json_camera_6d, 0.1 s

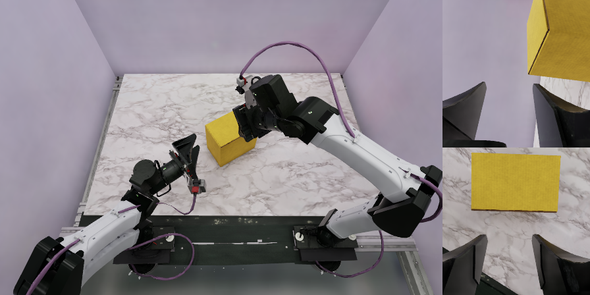R 83 -62 694, -39 -16 91, 83 -49 27, 59. L -81 -11 737, 79 -54 29, 10 58 81, 59. Camera 848, 0 -48 -88
{"right": {"position": [0.083, -0.062, 0.694], "rotation": [-0.401, -0.857, -0.325, 0.827, -0.491, 0.274], "gripper": 0.059}, "left": {"position": [-0.081, -0.011, 0.737], "rotation": [0.602, 0.616, -0.508, 0.096, 0.575, 0.812], "gripper": 0.059}}

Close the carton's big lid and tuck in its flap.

{"done": true}
